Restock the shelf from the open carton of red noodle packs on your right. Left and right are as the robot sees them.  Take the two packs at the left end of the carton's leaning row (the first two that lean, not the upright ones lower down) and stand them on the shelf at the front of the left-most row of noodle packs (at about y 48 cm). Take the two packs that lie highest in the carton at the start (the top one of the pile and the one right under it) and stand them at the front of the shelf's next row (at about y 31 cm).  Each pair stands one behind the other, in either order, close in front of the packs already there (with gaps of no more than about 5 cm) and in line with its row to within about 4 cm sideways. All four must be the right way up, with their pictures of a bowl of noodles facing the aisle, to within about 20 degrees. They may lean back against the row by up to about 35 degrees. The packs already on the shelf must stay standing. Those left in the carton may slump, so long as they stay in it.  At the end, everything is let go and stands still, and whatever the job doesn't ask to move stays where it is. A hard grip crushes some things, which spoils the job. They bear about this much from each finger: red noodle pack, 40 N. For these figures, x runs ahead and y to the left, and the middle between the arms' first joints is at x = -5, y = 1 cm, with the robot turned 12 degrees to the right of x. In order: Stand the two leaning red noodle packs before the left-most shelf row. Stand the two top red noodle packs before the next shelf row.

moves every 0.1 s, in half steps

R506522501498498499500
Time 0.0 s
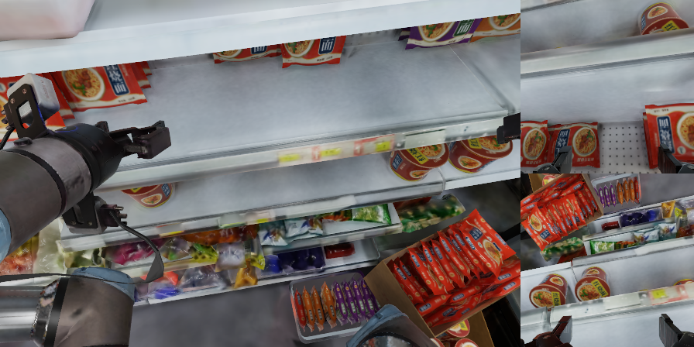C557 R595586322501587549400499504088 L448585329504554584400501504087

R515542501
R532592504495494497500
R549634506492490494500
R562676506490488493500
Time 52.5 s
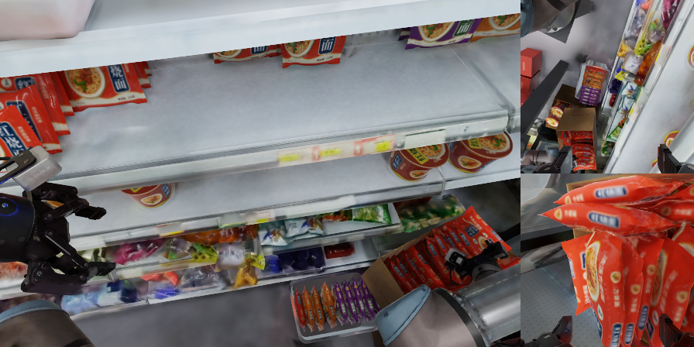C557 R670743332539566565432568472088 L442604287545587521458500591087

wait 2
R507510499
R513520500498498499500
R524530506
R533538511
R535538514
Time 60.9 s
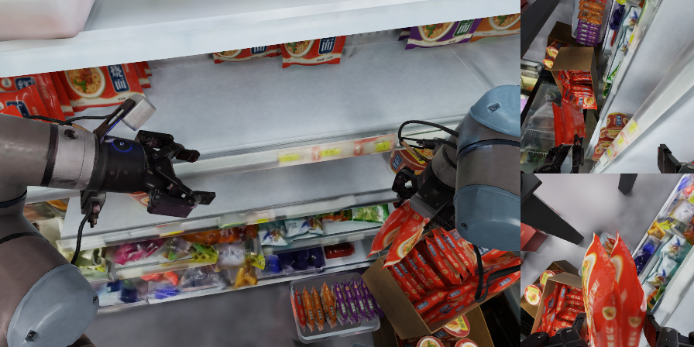C557 R574643317503600503436500577061 L479603316573563528462504592087

R305342495498568504490 L642538560519518440500
R307344496498568504490 L616546526520520441500
R307344496498566504490 L597550497522524442500
R322358498498562504490 L569552464520526445500
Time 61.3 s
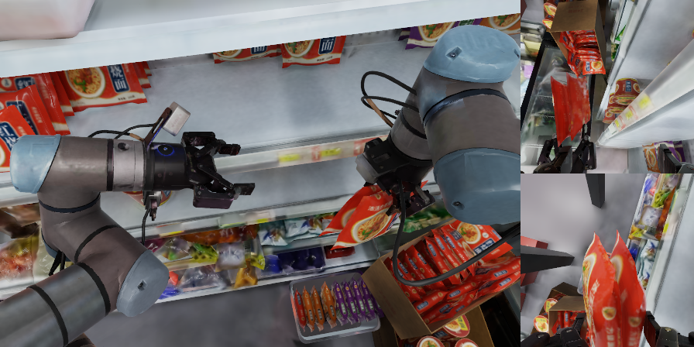C557 R554626317502600502457499590061 L493607322586543526469504595087

R335370498498556504490 L548552440521528448500
R368396497498546504490 L526544430518524458500
R394418498498536504490 L513536430516520466500
R430448499499524502490 L504524446511514476500
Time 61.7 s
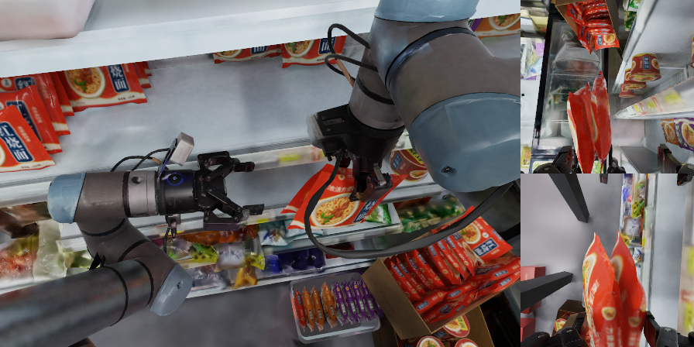C557 R534610317500600501479499598061 L499613315596521519480501598087

R457470500499514502490 L499516463506510485500
R477484501497508501490 L500508479504506493500
R488494501 L499504488
R495498502 L498502495
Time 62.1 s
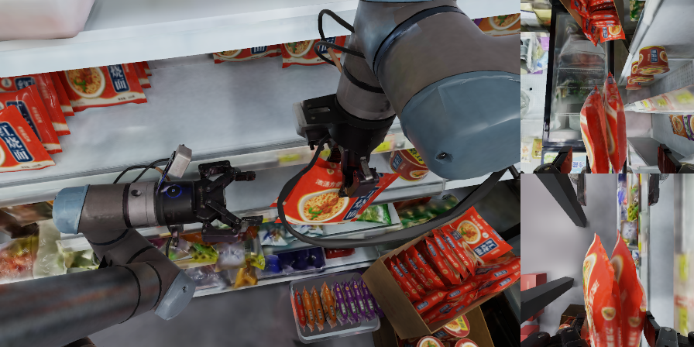C557 R530607316500600500484500599061 L499615312597516516483500599087

hold
hold
hold
hold
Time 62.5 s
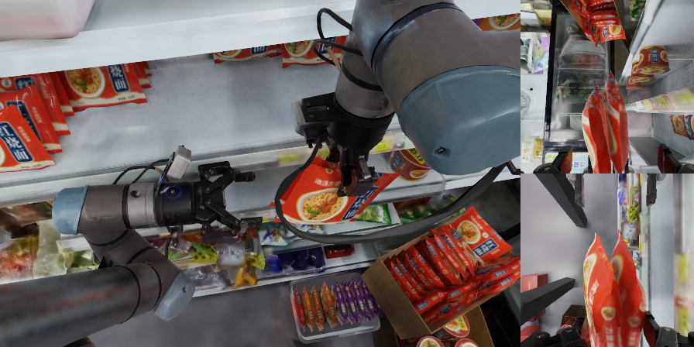C557 R530607317500600499484501599060 L499615312597516516484500599087

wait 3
L517502502499500502500
L533504502498500504500
L568506505497500510500
L596508506497500514500
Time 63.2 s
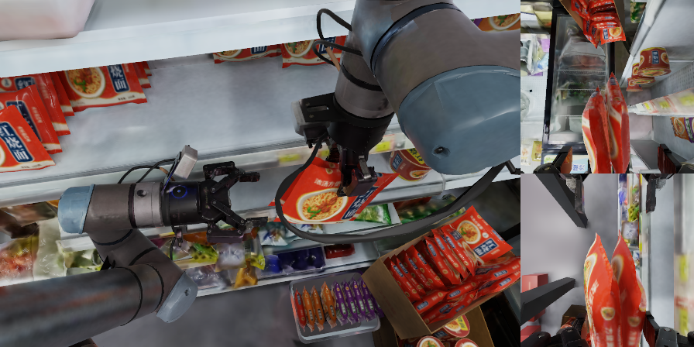C557 R530607317500600499484501599060 L503616312597518516484500599087

L616510508498500517500
L626512506497500519500
L613510506498500517500
L596508504497500514500
